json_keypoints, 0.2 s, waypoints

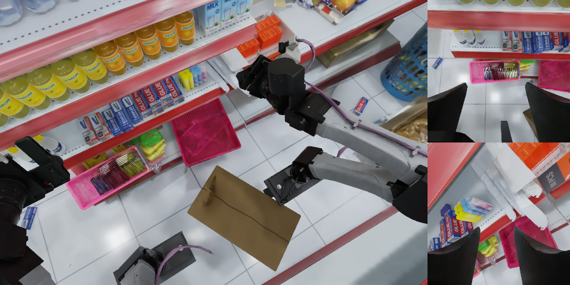R 321 -233 608, 92 -18 -36, -37 -73 -58, 50. L 276 319 733, 84 1 -54, 1 -100 -1, 87. Camera 14 59 1154, 30 -17 -94, -50 -87 0
{"right": {"points": [211.1, -211.8, 651.1, 333.8, -207.7, 627.9, 308.1, -258.6, 587.7]}, "left": {"points": [174.7, 318.2, 797.1, 276.2, 265.8, 732.3, 275.6, 372.8, 733.1]}}

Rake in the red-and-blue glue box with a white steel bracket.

{"right": {"points": [220.8, -188.6, 617.6, 343.7, -206.8, 604.0, 312.9, -242.9, 552.9]}}
